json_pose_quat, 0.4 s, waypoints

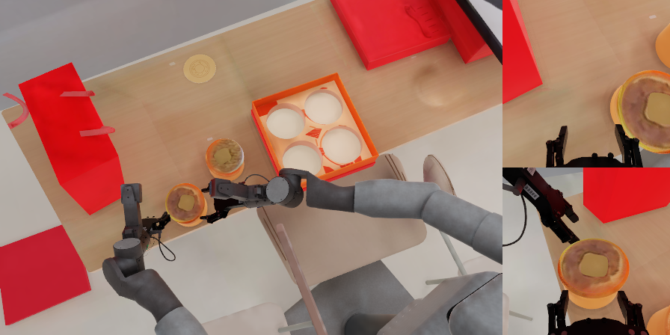R 599 198 67, 52 66 -54, 79 -62 0, 70. L 661 337 68, 44 -34 -83, -56 -83 5, 68. Camera 275 258 1288, 26 -18 -95, -61 -79 -2
{"right": {"position": [0.599, 0.198, 0.067], "rotation": [0.211, -0.790, -0.383, -0.430], "gripper": 0.070}, "left": {"position": [0.661, 0.337, 0.068], "rotation": [0.107, 0.917, -0.273, 0.272], "gripper": 0.068}}

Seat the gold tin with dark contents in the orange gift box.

{"right": {"position": [0.598, 0.202, 0.146], "rotation": [0.220, -0.782, -0.384, -0.439]}, "left": {"position": [0.661, 0.324, 0.143], "rotation": [0.121, 0.912, -0.281, 0.273], "gripper": 0.070}}
